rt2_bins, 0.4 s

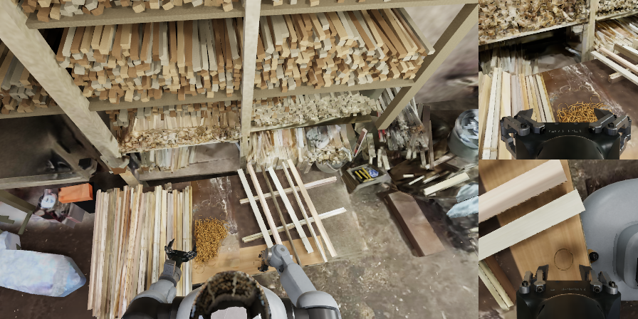R 234 -132 36, 3 21 -98, -100 10 0, 52. L 301 232 241, 80 -11 -59, -16 -99 -4, 102. Camera 29 -9 1527, 49 -1 -87, 1 -100 1

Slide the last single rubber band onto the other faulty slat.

0 127 130 122 128 128 128 126 128 128 128 128 128 128 0
